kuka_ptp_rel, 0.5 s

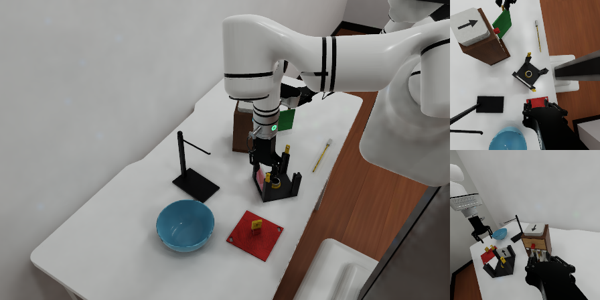R joints 20 77 4 51 41 60 -143, 343 -220 158, 57 71 -41, 68 -69 -25, 31. L joints -70 -83 157 91 -84 -63 23, 272 104 157, -4 -7 -100, -99 11 3, 44. Camera 53 686 799, 37 -63 -68, -85 -52 1

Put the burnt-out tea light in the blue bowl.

R: PTP_REL {A1 29.79, A2 -19.66, A3 -19.02, A4 18.53, A5 -17.31, A6 -20.75, A7 25.39}
R: GRIP(29.6)
L: PTP_REL {A1 -13.46, A2 -23.09, A3 2.25, A4 -22.14, A5 2.24, A6 -0.89, A7 28.75}
L: GRIP(44.3)
